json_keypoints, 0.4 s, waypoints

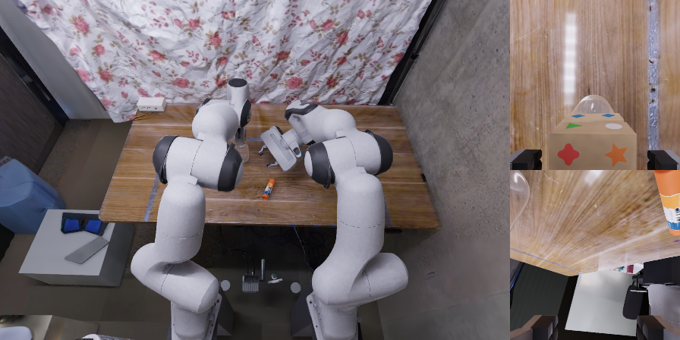R 525 -5 155, -44 82 -37, -82 -53 -20, 54. L 643 102 181, 0 0 -100, 100 0 0, 72. Camera -181 22 1128, 56 1 -83, 1 -100 -1
{"right": {"points": [577.9, -103.2, 199.7, 555.9, 14.7, 162.5, 494.9, -24.4, 148.0]}, "left": {"points": [643.7, 101.3, 300.7, 689.3, 101.5, 180.5, 597.3, 101.7, 180.8]}}

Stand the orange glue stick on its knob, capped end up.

{"right": {"points": [576.7, -86.1, 207.4, 545.1, 14.3, 138.5, 494.3, -39.9, 124.4]}, "left": {"points": [642.2, 101.8, 322.6, 686.6, 102.2, 202.3, 596.0, 102.6, 202.9]}}
